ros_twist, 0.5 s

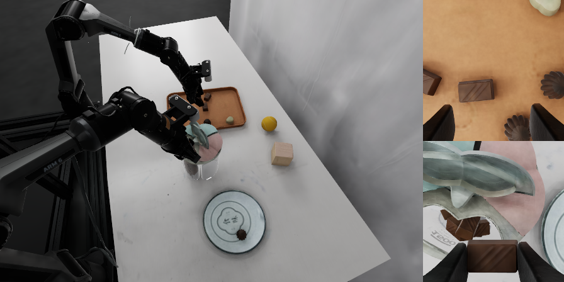R 321 -105 185, 39 8 -92, 44 -89 11, 34. L 440 174 79, 39 -9 -92, -27 -96 -1, 52. Camera 282 -425 681, 18 54 -82, 95 -32 0

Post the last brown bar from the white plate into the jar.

right_twist: {linear: {x: 0.004, y: 0.015, z: -0.003}, angular: {x: -0.01, y: -0.03, z: 0.09}}
right_gripper: {position: 0.024}
left_twist: {linear: {x: 0.012, y: 0.013, z: -0.022}, angular: {x: -0.03, y: 0.01, z: 0.13}}
left_gripper: {position: 0.053}
